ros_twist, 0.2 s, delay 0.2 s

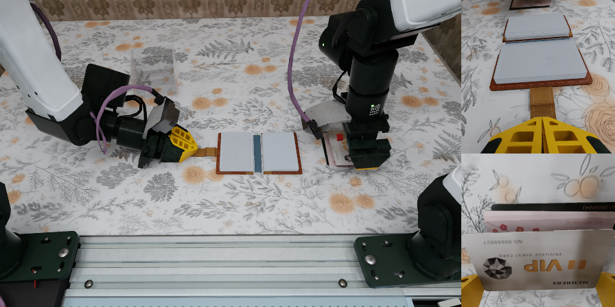R 209 -253 28, -1 -14 -99, 100 -2 0, 85. L 216 54 13, -3 -93 -37, -100 5 -4, 0. Camera -161 -33 457, 63 2 -77, 0 -100 -2

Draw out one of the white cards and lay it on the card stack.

right_twist: {linear: {x: -0.003, y: 0.000, z: 0.003}, angular: {x: 0.01, y: 0.01, z: 0.01}}
right_gripper: {position: 0.093}
left_twist: {linear: {x: 0.001, y: 0.002, z: 0.000}, angular: {x: -0.02, y: 0.00, z: 0.00}}
left_gripper: {position: 0.000}
